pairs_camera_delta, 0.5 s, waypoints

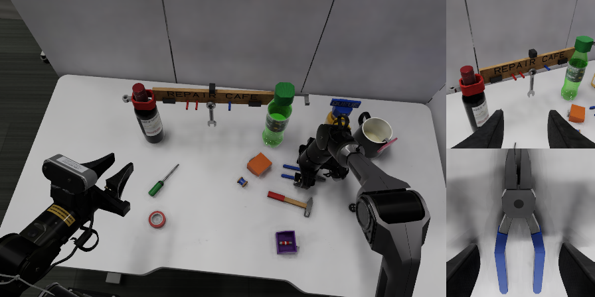R 217 68 1002, -15 42 89, -25 86 -45, 62. L -193 31 653, 44 -58 68, 88 41 -22, 36. Camera 938, 0 -46 -89

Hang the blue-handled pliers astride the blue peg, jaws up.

R: position x=-6 y=+3 z=+5 rotation rx=+0.3 ry=-0.6 rz=-0.1 grip=-35 | L: rotation rx=-0.1 ry=+0.1 rz=+0.0
